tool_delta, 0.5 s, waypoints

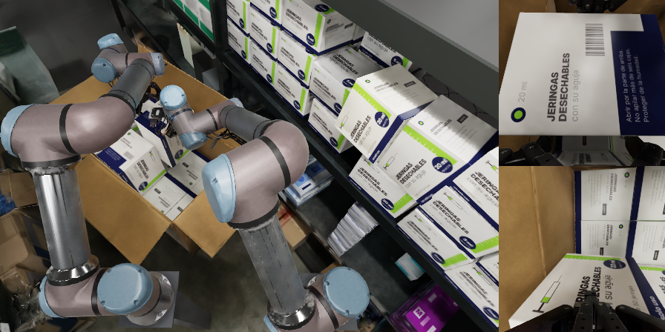R -275 917 724, -16 93 33, -62 17 -77, 1. L -403 923 823, 26 94 -21, -62 0 -78, 88. Camera 990, 0 85 52, 100 0 0

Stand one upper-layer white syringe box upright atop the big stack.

R498494455500498500499 L536499472500501500500
